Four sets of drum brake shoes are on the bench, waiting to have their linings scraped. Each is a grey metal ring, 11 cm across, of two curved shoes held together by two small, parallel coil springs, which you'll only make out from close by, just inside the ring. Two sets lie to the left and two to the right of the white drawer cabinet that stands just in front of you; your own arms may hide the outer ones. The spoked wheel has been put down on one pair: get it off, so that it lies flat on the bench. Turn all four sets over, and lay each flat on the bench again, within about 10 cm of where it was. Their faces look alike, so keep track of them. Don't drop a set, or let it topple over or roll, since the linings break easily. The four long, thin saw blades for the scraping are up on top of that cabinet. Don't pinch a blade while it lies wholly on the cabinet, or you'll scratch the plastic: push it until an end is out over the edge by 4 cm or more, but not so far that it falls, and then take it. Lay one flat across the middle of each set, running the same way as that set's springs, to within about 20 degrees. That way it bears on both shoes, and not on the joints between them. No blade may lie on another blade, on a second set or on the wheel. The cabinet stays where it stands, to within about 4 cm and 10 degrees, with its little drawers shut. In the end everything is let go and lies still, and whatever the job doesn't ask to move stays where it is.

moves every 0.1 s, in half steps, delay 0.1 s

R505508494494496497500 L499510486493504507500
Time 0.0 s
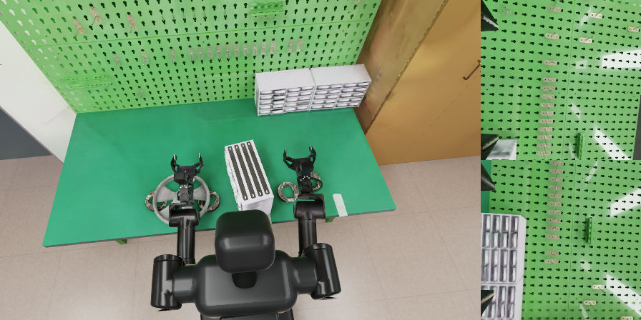C559 R563770433489484598599495510108e568792292 L436773425497474597600495502107e442793285

R509518489488494495500 L497518472488508517500
R520524482485492490493e572490481 L494526457483510524494e417494447
R522530478481488488493e593484479 L493532451479510528494e398486439
R523534476480486484490 L499534446477514532491
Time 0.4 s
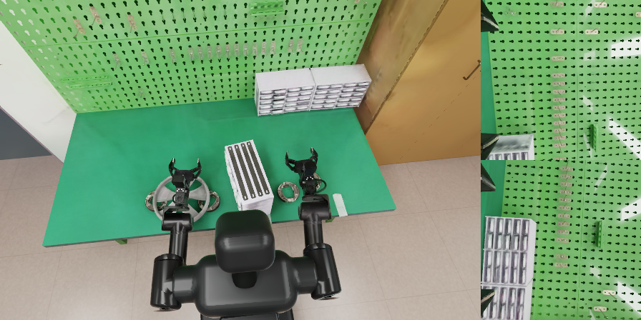C559 R565774430484493598598493516105e575791290 L435777420505484599600507497105e433793279

R519534476479486488494 L499534446477514530494
R525532476479488488492 L495534447479514528493
R527530477479488488494e563476490 L493532447479512528495
R525532476479488488491e563472492 L491534447479512530493
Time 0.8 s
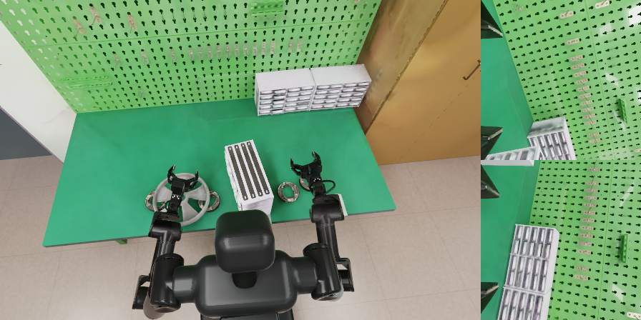C559 R569782425474511596595488527095e588788287 L434784409516503599595526484096e418788268

R525534476477488486494 L494532445479514530495
R523532476477486488492 L493534447477512530493
R524528478479486488495 L493532447479512530495
R526532479479488488492 L495530447479514530493
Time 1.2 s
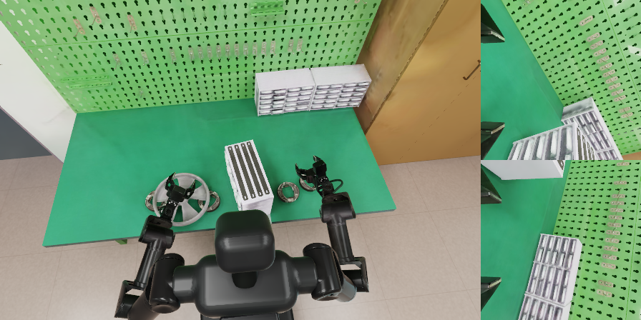C559 R574789421466529590591486539086e599783286 L433791398522523595586542470089e407781260

R524532478479488488494 L493534447477514530495
R527534477479488488492 L493530447479512528493
R527534477479488488494 L493532447479512528495
R527536477477488488492 L495534447477514530493
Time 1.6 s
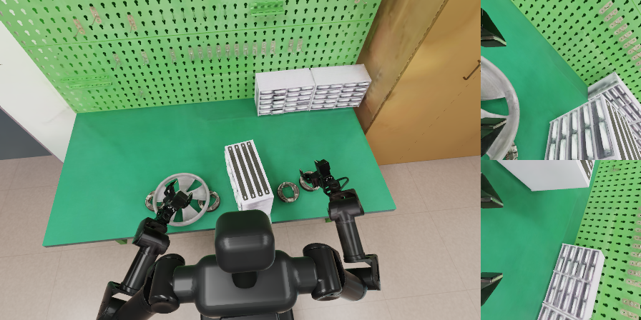C559 R578796416461545581586485549077e607777287 L431798388524542588572552455082e397772256

R524536478477488488494 L493532447477514530495
R524534478477486488492 L495530447479514528493
R524534478477486488494 L495532447479514528495
R524534478479488486492 L496534445479514530494
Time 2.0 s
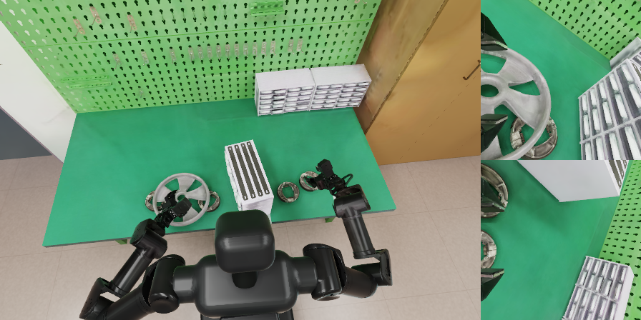C559 R583803411458561568579487560068e614770290 L429804377521560577556557440074e388762256

R522534478479488488494 L496534445477514530495
R524536478477486488492 L497534445477514528493
R526534479477486488494 L497532447479514528495
R526534479479488488492 L497532447477514528493
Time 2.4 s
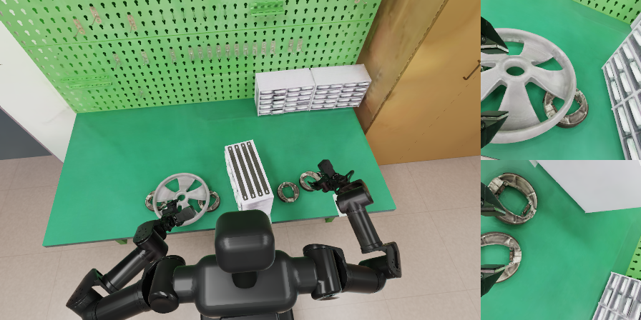C559 R587810406458574553572492569059e619763294 L427811366513575564537557426067e381752260

R524532480481490488494 L497530451479512526495
R515520487487492491500 L499516472488508517500
R513514491489494493494 L502514476489508513495
R513516491488494495495 L498514476490508515500
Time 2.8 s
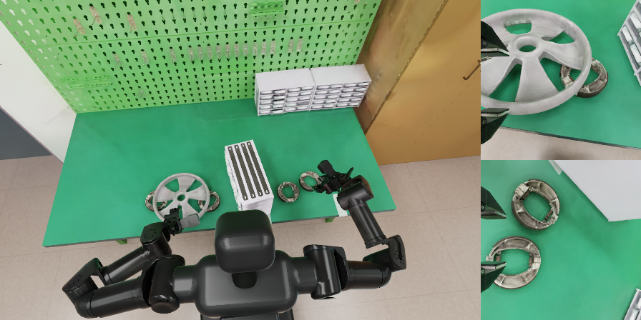C559 R591816402460582541566495575052e622758298 L426816357504584553523551417062e377746267

R513514493490494495500 L500514476491508513500
R511512495494496495500 L502512480491506509500
R507508495496498496500 L499508488495504508500
R507506495494498497500 L499506490495502506500
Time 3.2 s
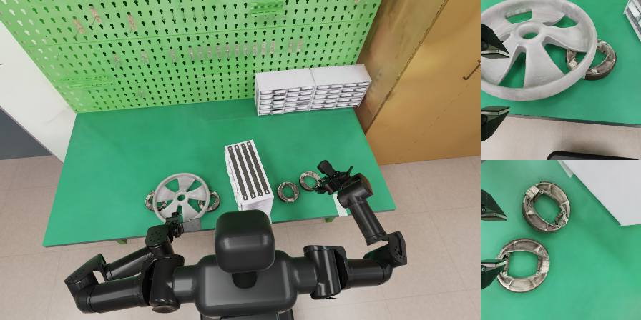C559 R593819401461585534564498577048e622756300 L425819353499588548515548413058e377746270

R507506495494496497500 L499508488493502505500
R508506497496498496500 L501506488495504508500
R506508497496498496500 L501508488495504508500
R504506496496498498500 L501508488495502506500
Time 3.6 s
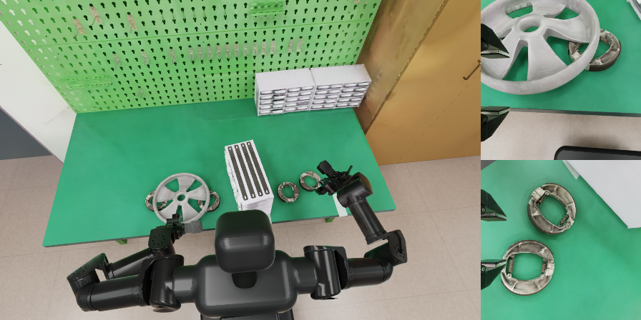C559 R594820400462587531562499578048e623755301 L425820351495589545511545411058e377747271

R504502498 L498504496
hold
hold
hold
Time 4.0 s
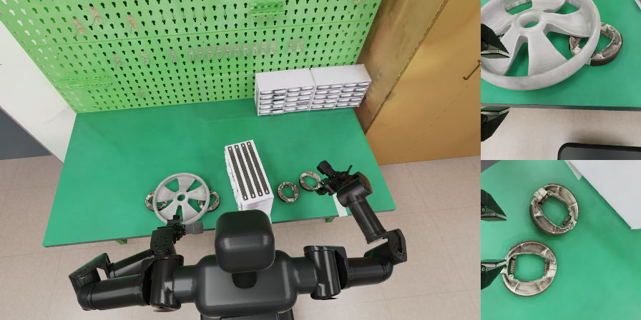C559 R594820399463588530562500579048e623755301 L425821350494590544510544411058e378748272

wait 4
L499522508
L498542516
L494548519
L494544521500500498500
L494540521
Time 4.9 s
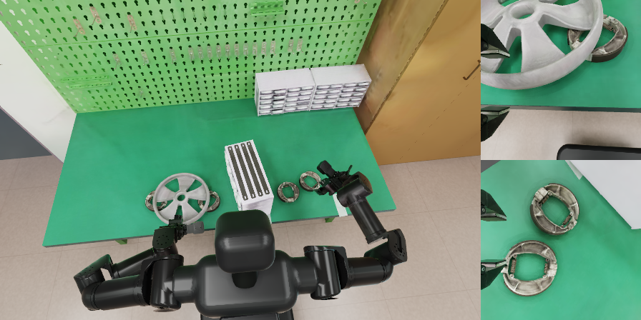C559 R594820399463588529562500579048e623755301 L425829353494590543510544410058e380752272

L494536519
L497520512500500502460
L497504506500500502460
L500498502502500500460
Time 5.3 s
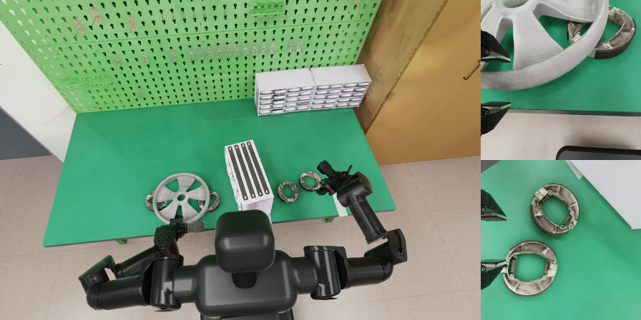C559 R594820399463588529562500579048e623755301 L424834356495590543510543410038e381756273

L500500502502500500471
L500500500500500500476
L500500500500500500476
L500500500500500500476
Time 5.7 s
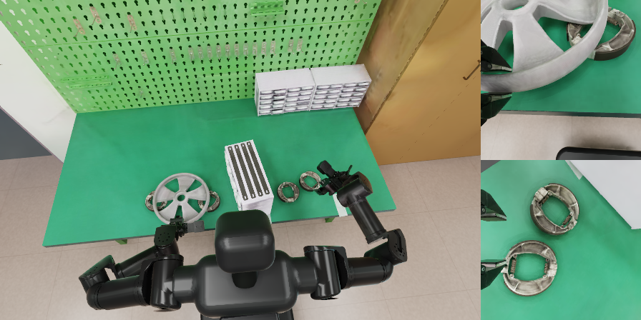C559 R594820399463588529562500579048e623755301 L424834356494590543510544411024e381755273

L500474504
L499446508
L496452544
L494470578506498501490
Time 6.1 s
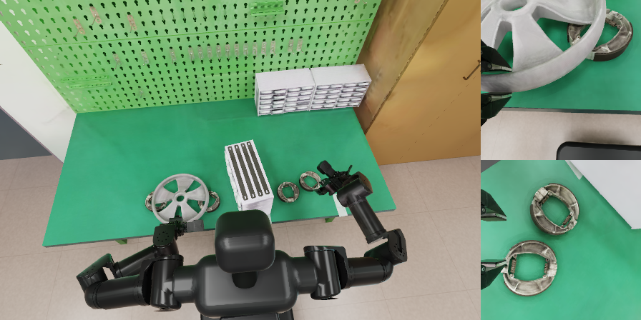C559 R594820399463588529562500579048e623755301 L424830356495591541510541409024e381754274

L492484584506496501490
L493486586506498501490
L491488586506498501490
L489488587506496501490
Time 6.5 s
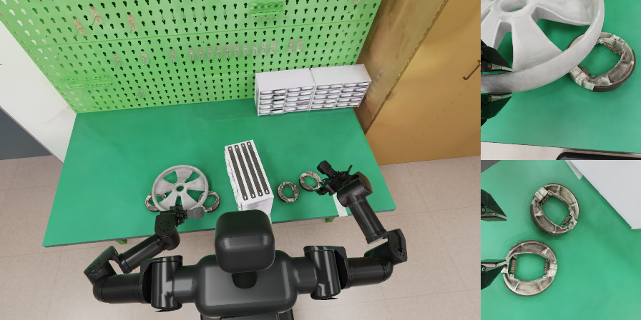C559 R594820399463588529562500579048e623755301 L423829370495591541511541410024e384759281

L492488563506498503490
L494488564506498503490
L495492574
L491490586
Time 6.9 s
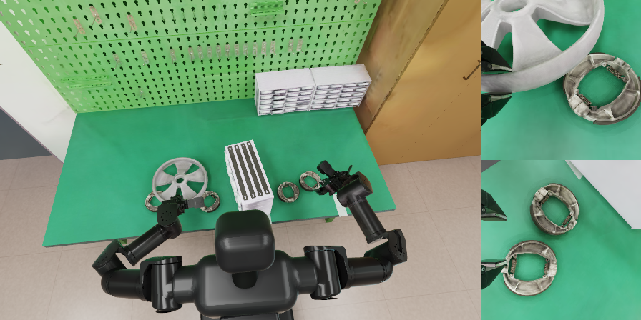C559 R594820399463588529562500579048e623755301 L422829382494591541513541410024e388763288

L492486563506498501490
L492486561506496501490
L493490572
L492488584
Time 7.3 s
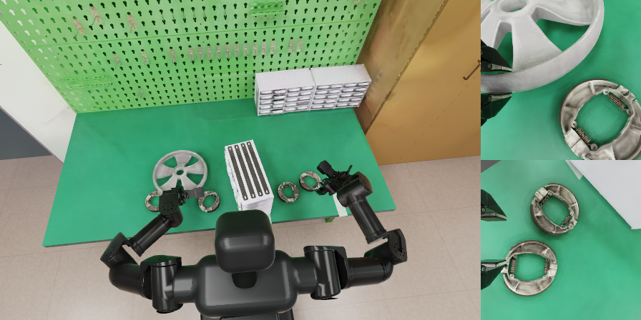C559 R594820399463588529562500579048e623755301 L421830394493591541514542410024e393765296

L492488561504498502490
L492488561
L493490572502498500490
L492486584504496500490
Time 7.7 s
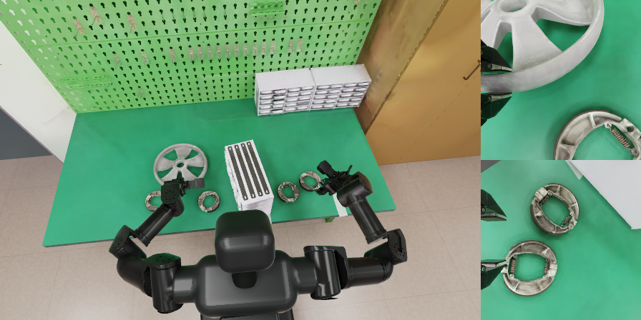C559 R594820399463588529562500579048e623755301 L420830406492591541514542410024e398766305

L492486561
L494488560
L493492572504498500490
L494488584
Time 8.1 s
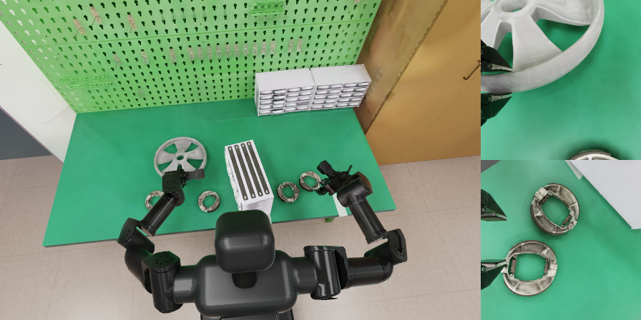C559 R594820399463588529562500579048e623755301 L419831418492591541516542411024e404765314

L494484562504496500490
L493496550
L493510548
L496510544
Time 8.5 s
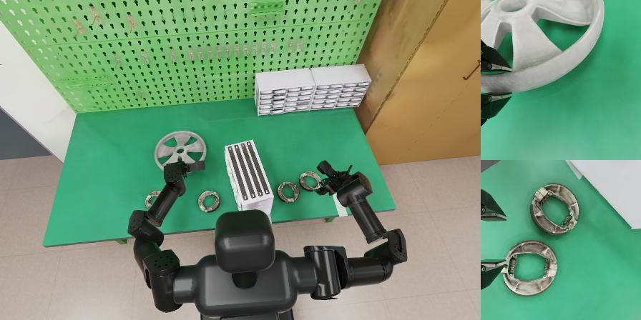C559 R594820399463588529562500579048e623755301 L418832429491591542517542411024e412763323

L496504540
L497496526
L498498520
L498502520
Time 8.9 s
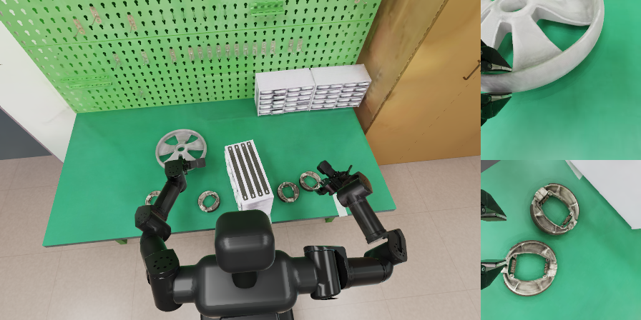C559 R594820399463588529562500579048e623755301 L418835434491591542517542411024e418761328

L500504518
L498500518
L498500518
L498502516
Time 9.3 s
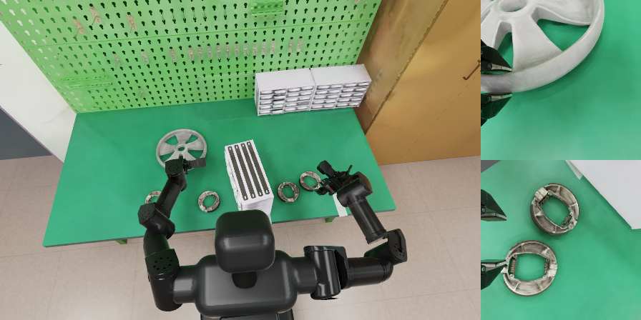C559 R594820399463588529562500579048e623755301 L417837436491590542517543411024e422760330

L501502514
L499498512
L499494508
L499492506
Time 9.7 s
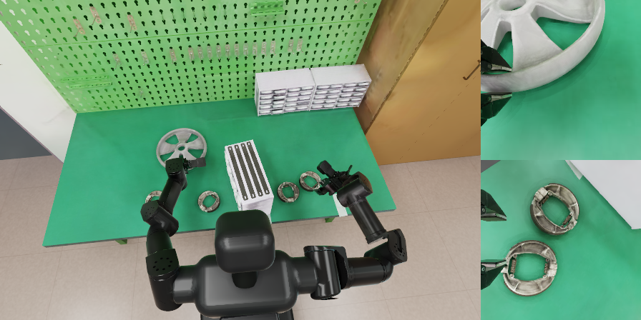C559 R594820399463588529562500579048e623755301 L417839437491590542517543411024e425759333

L501492506
L499492506
L499492506
L499494506
L499494506
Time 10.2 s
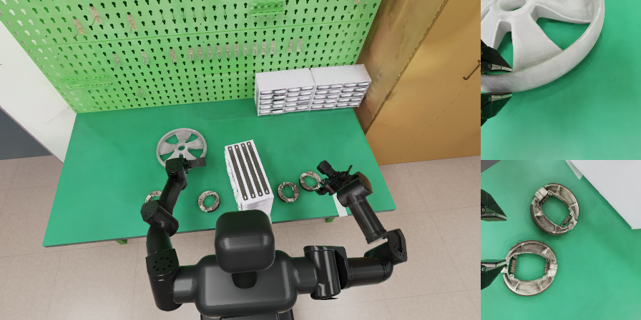C559 R594820399463588529562500579048e623755301 L417838437491590542517543411024e425759333

L500496504
hold
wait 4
L500504500
L500510500
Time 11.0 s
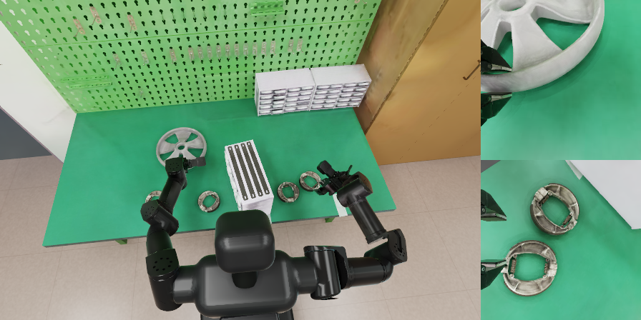C559 R594820399463588529562500579048e623755301 L417838438491590543517544412024e426759333

L500510500
L500508498
L500506498500500500532
L500506498500500500532
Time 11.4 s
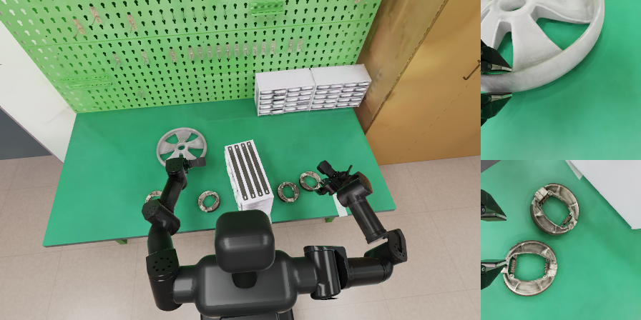C559 R594820399463588529562500579048e623755301 L417839438491590543517544412026e427758334

L501506494498500500528
L499508492496498500510
L499508492
L499508492
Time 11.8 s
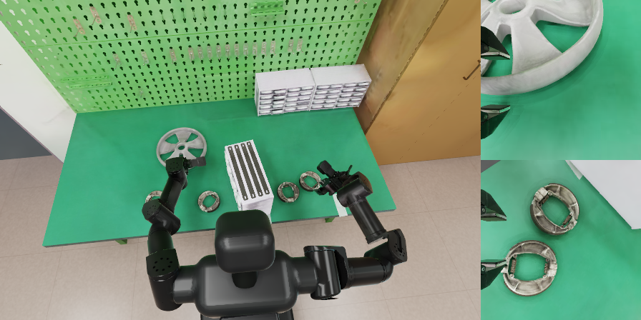C559 R594820399463588529562500579048e623755301 L417839439491590544517545412055e427758334

L501508494
L501506494
R501504506504504502500 L501482486498502502500
R505506511506508505500 L502458476498502504500
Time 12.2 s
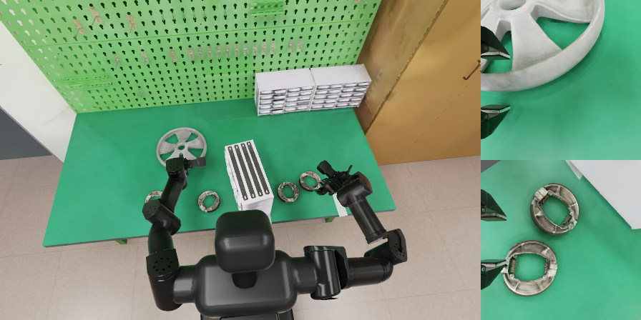C559 R595820400463588530562499578048e622755301 L418839438491590542518543412055e426759333

R507512515507512509500 L494454461497506512500
R508514521511514509500 L487462448494512516500
R505512511507510507500 L490482465497508510500
R503512508505510507500 L480496462497508514500
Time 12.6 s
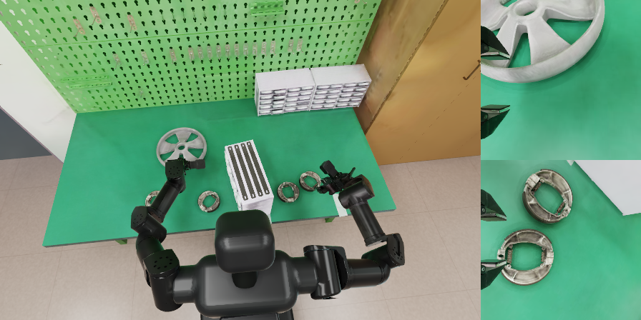C559 R596822403462584538568497573048e621758300 L416830430486591540511541410055e413761325

R506512517509512509500 L469502447492512521500
R505512513507512509500 L467506448490510519500
R507512513507512509500 L469504451490512517500
R508512519509514509500 L463502444490514521500
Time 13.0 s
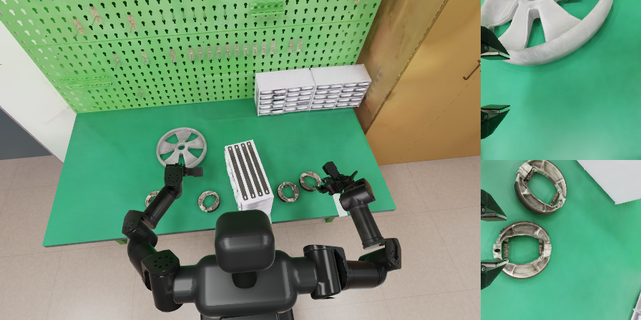C559 R598824406461580546573497568048e619762298 L410830421478590536500537407055e406761319

R507514513507512507500 L467502450492510519500
R505512513507512509500 L471504449492510519496
R508512517511514509500 L466502442490514521500
R507512513507512507500 L469504451492510517500
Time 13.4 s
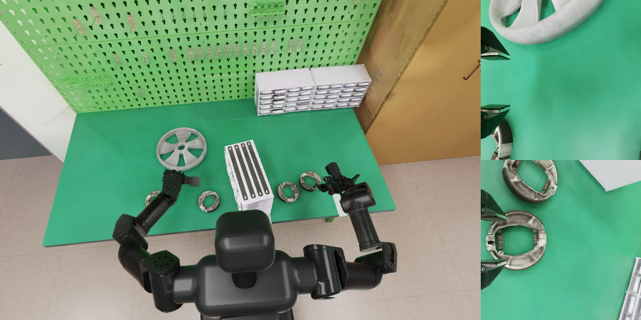C559 R600826410462574555579496561048e616766297 L403830410467589533487530406053e398760313

R507514513507512509500 L469504451492510519500
R508512519511514509500 L466502442490514523500
R507512513507512509500 L471504451490510519500
R505512513507512509500 L471504453490510517500
